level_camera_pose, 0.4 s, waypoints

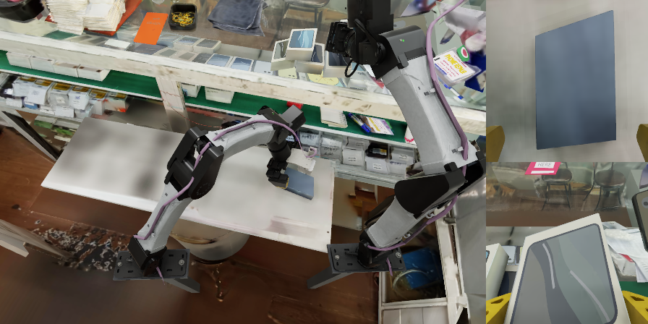R 259 427 589, 19 49 85, 98 -1 -21, 64. L 143 785 412, 38 91 -17, -42 0 -91, 94. Camera 849, -1 87 50, 100 1 0
R565607397519549585598499479064 L536696353538591483458500409094

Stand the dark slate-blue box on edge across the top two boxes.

R563617399519553582598497479047 L538705350538591482458499409094
